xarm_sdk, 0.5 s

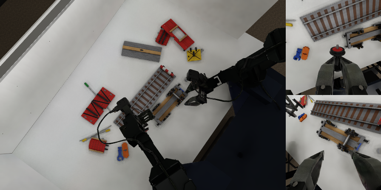R 159 -69 92, 34 56 -75, 39 -81 -43, 69. L 249 167 125, -15 -14 -98, -35 -92 18, 8. Camera 177 251 1280, 13 -17 -98, -80 -60 0
right.set_servo_cartesian([159.3, -69.2, 92.2, -150.1, -29.9, 9.5])
right.set_gripper_position(846)
left.set_servo_cartesian([248.9, 166.6, 124.7, 169.6, 5.2, -21.9])
left.set_gripper_position(94)

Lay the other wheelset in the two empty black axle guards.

right.set_servo_cartesian([159.3, -69.1, 92.4, -150.0, -29.9, 9.4])
right.set_gripper_position(850)
left.set_servo_cartesian([231.4, 97.0, 121.6, 164.8, 2.4, -16.1])
left.set_gripper_position(0)
